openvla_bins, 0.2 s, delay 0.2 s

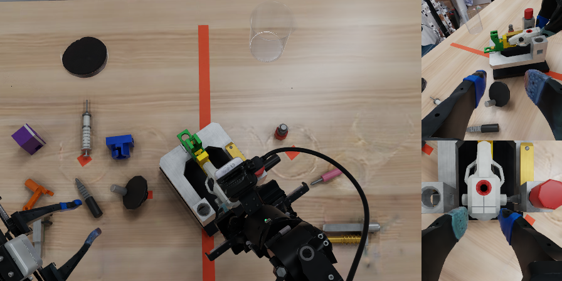R 38 92 733, -32 -19 93, 82 -55 17, 32. L -165 103 647, 78 -51 36, 56 83 -4, 38. Camera 816, 0 -30 -95

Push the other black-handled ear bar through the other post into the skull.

128 128 128 128 128 128 0 126 129 137 119 122 102 100
